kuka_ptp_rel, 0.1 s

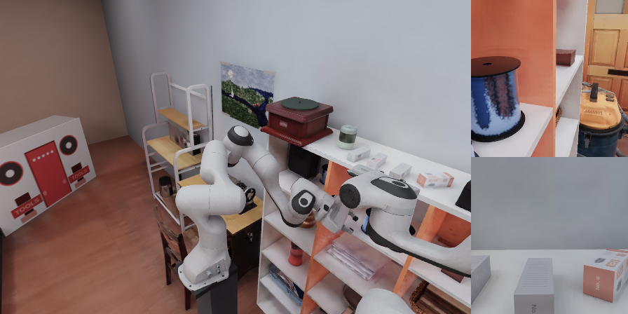R joints -72 66 118 -151 -136 100 142, 479 -88 358, 98 1 -18, 0 -100 -1, 58. L joints -128 -73 110 -143 16 196 117, 483 -5 89, 29 -88 -37, -95 -31 0, 77. Camera -411 -365 842, 54 70 -47, 79 -61 0

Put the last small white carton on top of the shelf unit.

R: PTP_REL {A1 -0.01, A2 0.09, A3 0.01, A4 -0.03, A5 -0.06, A6 -0.05, A7 -0.08}
R: GRIP(58.7)
L: GRIP(78.0)
